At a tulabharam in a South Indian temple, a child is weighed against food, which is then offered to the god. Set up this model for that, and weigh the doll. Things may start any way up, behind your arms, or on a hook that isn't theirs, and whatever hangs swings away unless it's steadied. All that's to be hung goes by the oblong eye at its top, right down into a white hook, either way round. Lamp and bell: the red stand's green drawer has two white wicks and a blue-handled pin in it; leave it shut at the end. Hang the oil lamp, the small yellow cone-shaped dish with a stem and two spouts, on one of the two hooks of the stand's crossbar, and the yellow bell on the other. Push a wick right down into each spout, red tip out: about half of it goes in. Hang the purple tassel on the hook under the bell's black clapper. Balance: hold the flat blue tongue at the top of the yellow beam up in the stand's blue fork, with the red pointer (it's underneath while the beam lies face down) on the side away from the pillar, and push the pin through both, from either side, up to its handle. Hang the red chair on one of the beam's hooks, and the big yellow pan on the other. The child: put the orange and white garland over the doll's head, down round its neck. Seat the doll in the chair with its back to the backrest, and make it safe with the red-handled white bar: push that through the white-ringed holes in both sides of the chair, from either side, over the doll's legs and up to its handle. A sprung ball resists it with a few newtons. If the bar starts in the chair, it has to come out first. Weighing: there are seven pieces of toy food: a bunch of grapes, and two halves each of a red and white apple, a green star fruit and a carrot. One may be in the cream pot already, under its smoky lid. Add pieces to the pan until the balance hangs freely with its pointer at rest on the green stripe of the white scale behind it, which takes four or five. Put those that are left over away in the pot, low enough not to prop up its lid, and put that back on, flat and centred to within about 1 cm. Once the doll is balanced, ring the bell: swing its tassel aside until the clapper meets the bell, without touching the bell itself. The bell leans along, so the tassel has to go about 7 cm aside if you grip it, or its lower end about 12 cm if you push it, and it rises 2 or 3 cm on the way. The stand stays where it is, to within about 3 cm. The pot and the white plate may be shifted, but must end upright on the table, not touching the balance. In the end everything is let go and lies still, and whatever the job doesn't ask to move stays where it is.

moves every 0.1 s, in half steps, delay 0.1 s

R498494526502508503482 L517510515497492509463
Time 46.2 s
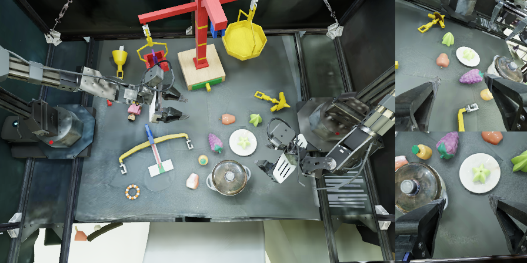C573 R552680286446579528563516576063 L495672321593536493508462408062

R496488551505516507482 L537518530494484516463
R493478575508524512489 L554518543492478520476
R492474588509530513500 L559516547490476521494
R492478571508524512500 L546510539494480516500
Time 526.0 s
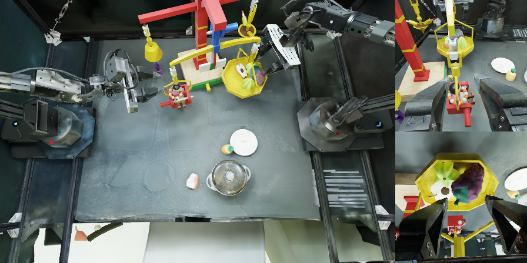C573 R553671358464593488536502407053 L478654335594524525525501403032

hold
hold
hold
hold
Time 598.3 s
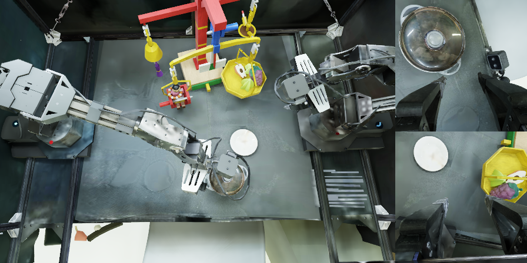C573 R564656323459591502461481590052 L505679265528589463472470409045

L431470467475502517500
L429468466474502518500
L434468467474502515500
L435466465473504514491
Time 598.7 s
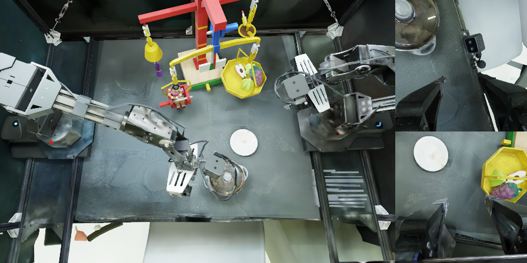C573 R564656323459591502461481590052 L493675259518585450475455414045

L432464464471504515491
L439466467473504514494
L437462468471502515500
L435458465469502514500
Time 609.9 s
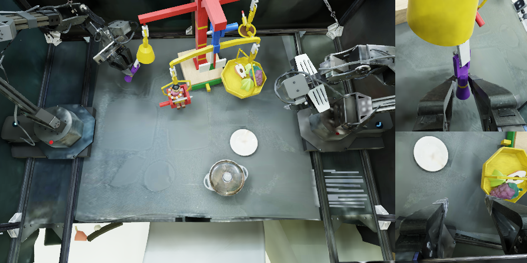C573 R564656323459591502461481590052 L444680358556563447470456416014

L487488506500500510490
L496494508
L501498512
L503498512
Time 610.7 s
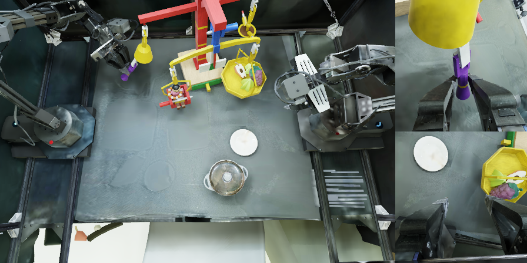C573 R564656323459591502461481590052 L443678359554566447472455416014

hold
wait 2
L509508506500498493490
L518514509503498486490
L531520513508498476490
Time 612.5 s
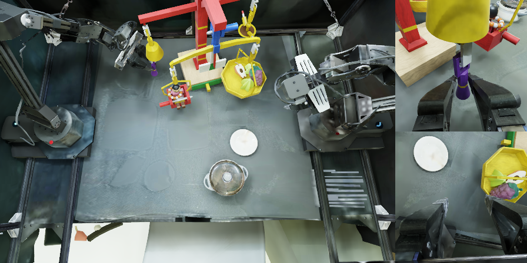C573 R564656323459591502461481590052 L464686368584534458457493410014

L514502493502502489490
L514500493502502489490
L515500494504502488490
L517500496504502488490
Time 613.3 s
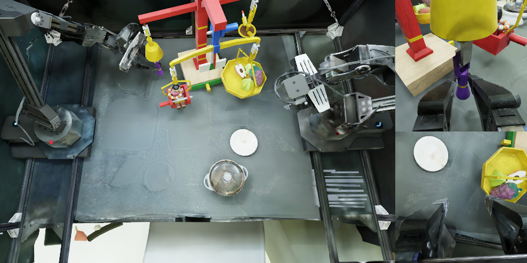C573 R564656323459591502461481590052 L467687369588526459458501409014

L502500489
L503500491
L501498494
L501500494
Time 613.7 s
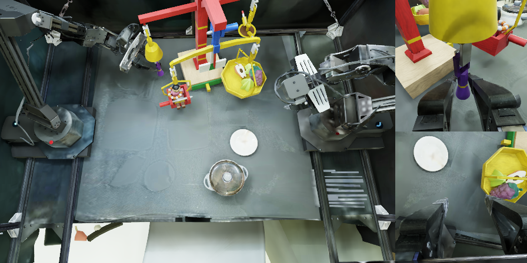C573 R564656323459591502461481590052 L468687368587526458456501410014

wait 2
L499500498498500501517
L499498498500500500517
L499500498500500500514
hold
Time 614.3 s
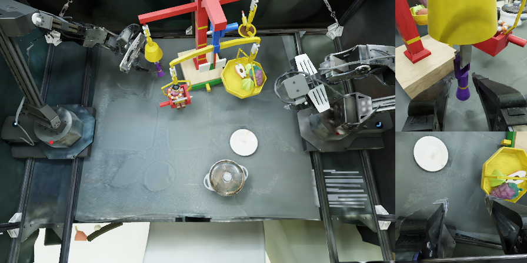C573 R564656323459591502461481590052 L468687368587525458456501410028

hold
hold
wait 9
L490494507
L479492512
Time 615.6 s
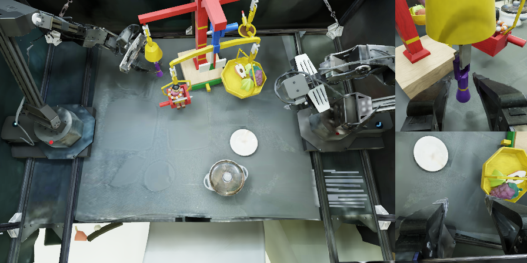C573 R564656323459591502461481590052 L468687367587525457456501410029

L463484520
L451480528
L462482526
L469484526
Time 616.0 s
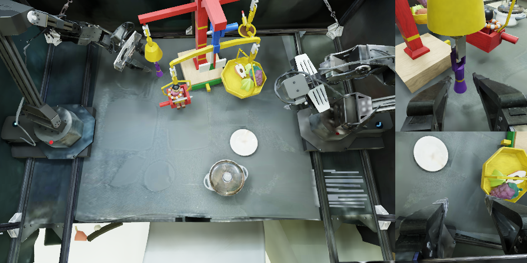C573 R564656323459591502461481590052 L461685370587525457456500410029

L476484526
L476482529
L478484527
L485488520
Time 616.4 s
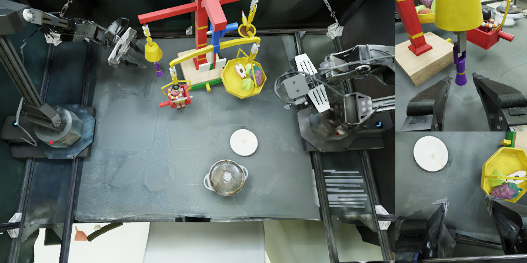C573 R564656323459591502461481590052 L458684372587525457455500410029

L489488520
L490486521
L489486522
L488486525
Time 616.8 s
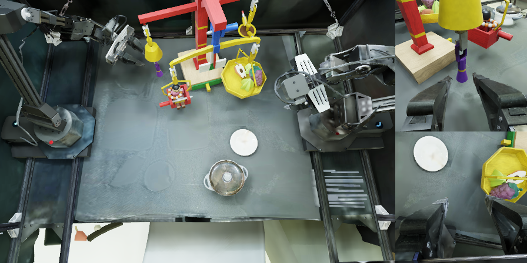C573 R564656323459591502461481590052 L456683374587525457455500411029

L487486523
L491488518
L494490516
L496492512
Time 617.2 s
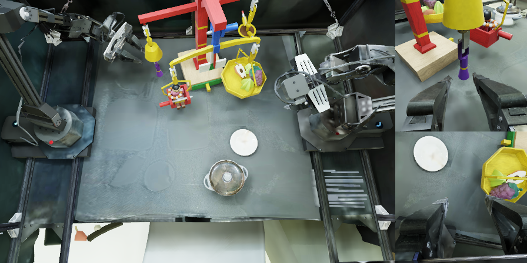C573 R564656323459591502461481590052 L455682375587525457455500410029

L496492512
L498492511
L498492511
L496496508
L497496507
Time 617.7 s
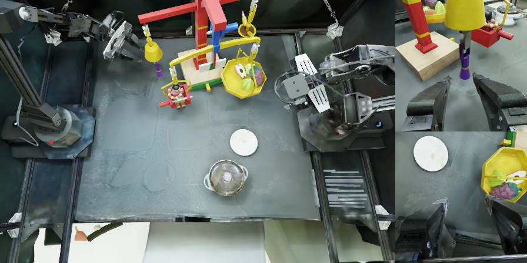C573 R564656323459591502461481590052 L455681376587525457456501410029

L499498503
hold
hold
hold
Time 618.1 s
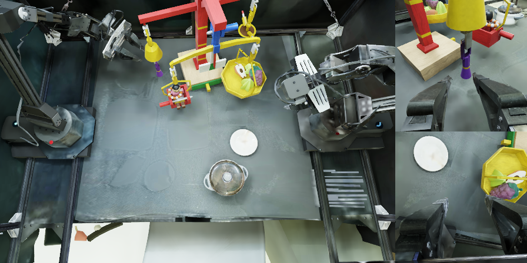C573 R564656323459591502461481590052 L454681377587526458456501410029

hold
hold
hold
hold
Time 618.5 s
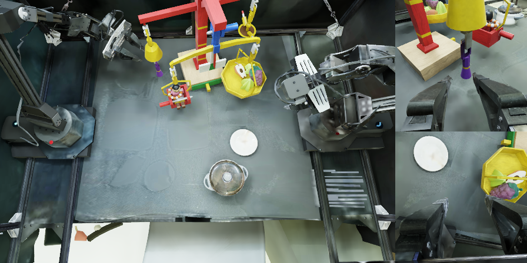C573 R564656323459591502461481590052 L454681377587526458456501410029

hold
hold
hold
hold
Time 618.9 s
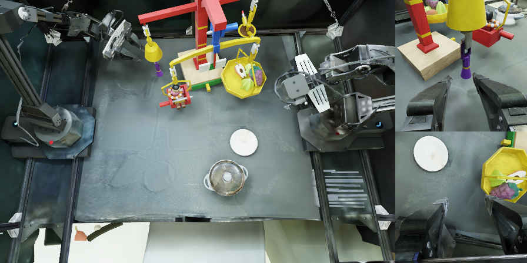C573 R564656323459591502461481590052 L454681377587526458456501410029

hold
hold
hold
hold
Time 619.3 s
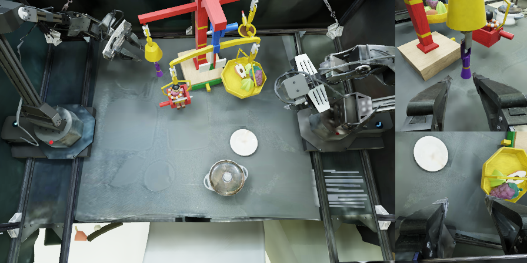C573 R564656323459591502461481590052 L454681377587526458456501410029

done
